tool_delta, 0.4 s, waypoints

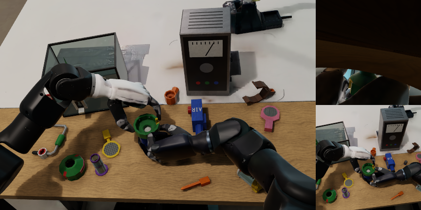R -119 685 473, -63 35 69, -68 19 -71, 49, tips -18 68 182, -20 138 190, -26 87 129, -44 91 126, -64 96 121. L -126 637 479, 20 87 -44, 92 -1 40, 61, tips 9 84 159, 9 169 163, 19 114 109, 37 109 105, 54 114 103. Camera 710, -11 76 64, 99 14 0

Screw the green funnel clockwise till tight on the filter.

R507504499498503499451t500500500i500500500 L500500500500500500462i500500500r500500500
